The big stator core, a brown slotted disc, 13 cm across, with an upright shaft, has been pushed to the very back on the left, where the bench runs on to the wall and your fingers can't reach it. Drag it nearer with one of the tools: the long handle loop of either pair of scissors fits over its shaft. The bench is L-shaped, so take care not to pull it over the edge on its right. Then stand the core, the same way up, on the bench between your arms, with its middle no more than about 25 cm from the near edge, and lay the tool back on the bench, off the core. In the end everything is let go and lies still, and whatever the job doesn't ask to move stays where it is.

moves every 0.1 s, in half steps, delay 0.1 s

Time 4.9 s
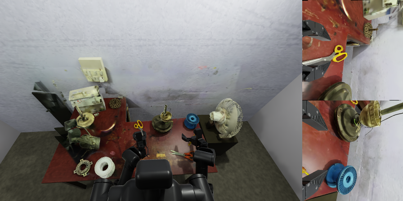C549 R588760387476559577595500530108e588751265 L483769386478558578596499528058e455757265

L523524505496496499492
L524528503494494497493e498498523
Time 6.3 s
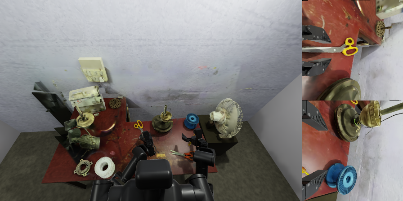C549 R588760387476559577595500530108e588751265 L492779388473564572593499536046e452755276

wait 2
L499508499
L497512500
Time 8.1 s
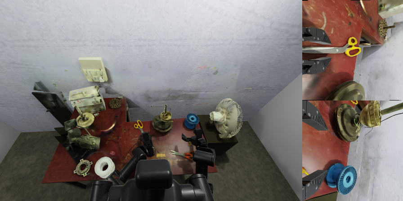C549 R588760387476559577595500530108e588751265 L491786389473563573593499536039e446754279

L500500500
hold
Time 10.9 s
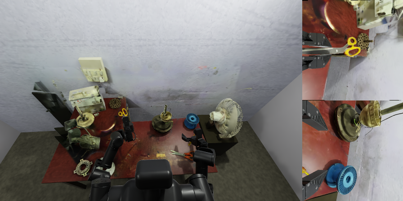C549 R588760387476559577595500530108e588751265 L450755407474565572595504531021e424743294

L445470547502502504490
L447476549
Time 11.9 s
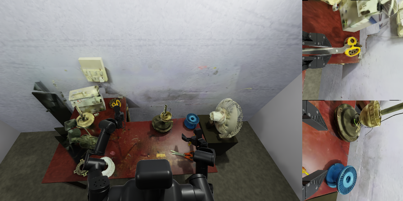C549 R588760387476559577595500530108e588751265 L428754432475565572597511524021e417728308

L470486535
L477486531501500501490
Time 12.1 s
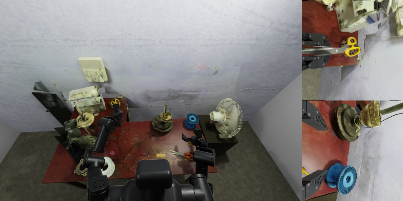C549 R588760387476559577595500530108e588751265 L425754435474565572596512523021e416725310

L477488533501502501490
L473486532
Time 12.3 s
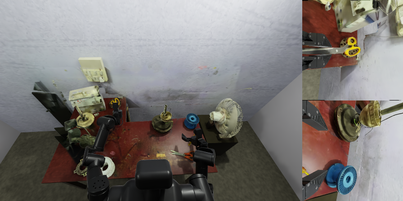C549 R588760387476559577595500530108e588751265 L423755438475565572597513522021e416722312

L477484525503500503490
L482486522
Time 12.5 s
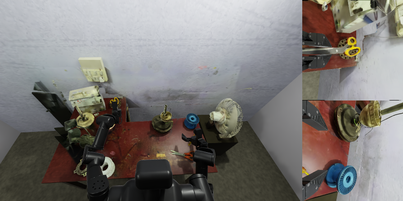C549 R588760387476559577595500530108e588751265 L421754440475565572597513522021e416721314

L485486519503500503490
L486484517
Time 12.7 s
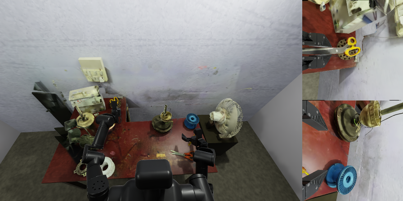C549 R588760387476559577595500530108e588751265 L419755442474565572597514522021e416719315

L489486517
L489484517501502501490
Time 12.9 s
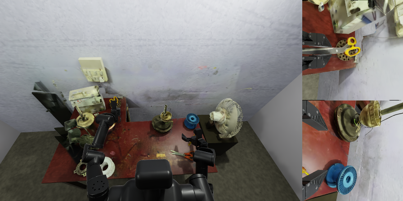C549 R588760387476559577595500530108e588751265 L419755443474565572597515522021e416718315

L492486517
L491484516
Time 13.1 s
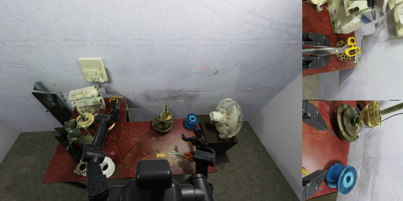C549 R588760387476559577595500530108e588751265 L418755444475565572597515520021e416717316

L495486509
L500484506
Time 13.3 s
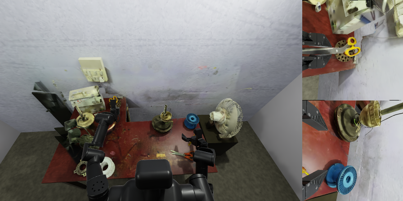C549 R588760387476559577595500530108e588751265 L417755445475565571597515520021e416716317

L502484507
L500486506
L500486506
L500484506
L500484506
L500486506
L500486506
L500486506
L500486506
L500486506
L500486506
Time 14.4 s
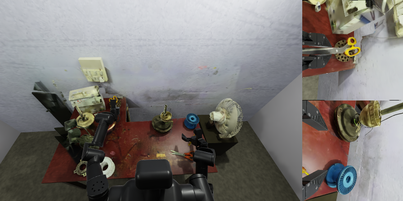C549 R588760387476559577595500530108e588751265 L417754445475565572597515520021e417716317

L500490503
L500494503
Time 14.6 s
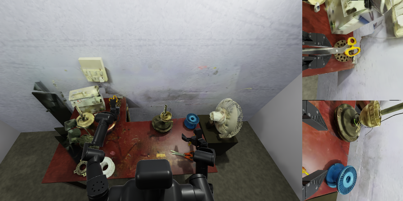C549 R588760387476559577595500530108e588751265 L417753446475565572597515521021e417716317

hold
hold
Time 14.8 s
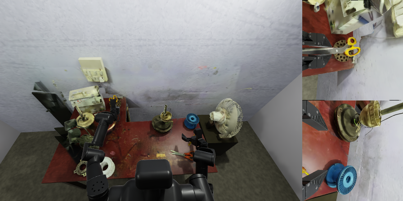C549 R588760387476559577595500530108e588751265 L417753446475564572597515521021e417716317

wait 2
L497510506
L495520512500498497490
L493528507
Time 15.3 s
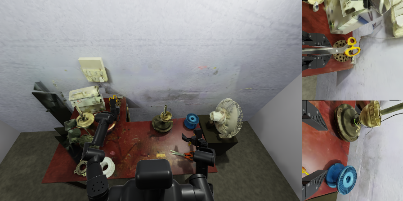C549 R588760387476559577595500530108e588751265 L417754447475564572597514521021e417716317

L494528503
L494530503
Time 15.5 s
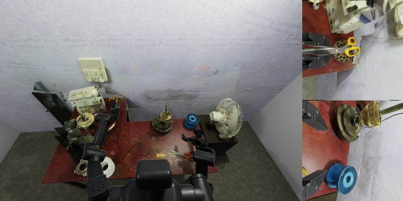C549 R588760387476559577595500530108e588751265 L416756448475564572597514522021e418716318

L496534502
L494540500
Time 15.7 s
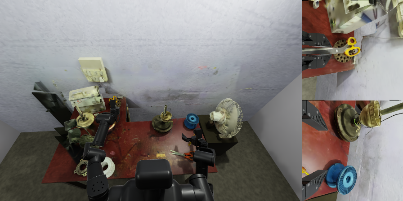C549 R588760387476559577595500530108e588751265 L415759448475564572597514522021e418716318

L493544502
L493552502
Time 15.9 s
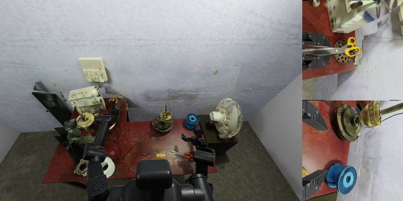C549 R588760387476559577595500530108e588751265 L415762449475564572597514522021e419717318

L493554502
L499544483500500497490
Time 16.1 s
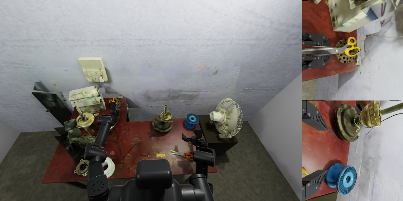C549 R588760387476559577595500530108e588751265 L414767449475564573597514521021e420718318

L507532469
L510516460501500493490
